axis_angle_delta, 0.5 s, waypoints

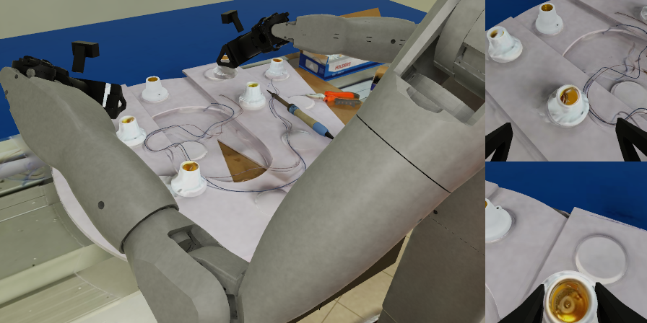R 769 62 179, 77 29 -57, 36 -93 0, 42. L 616 449 225, 55 -58 -61, -73 -68 -1, 89. Camera -152 594 639, 66 -43 -62, -54 -84 1

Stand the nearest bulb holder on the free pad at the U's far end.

right position: 3.7 -1.0 -0.6; rotation: 0.31 -0.85 0.44 0.1; gripper: 0.0
left position: 0.0 0.0 0.0; rotation: 0.42 0.77 0.48 0.6; gripper: 9.0
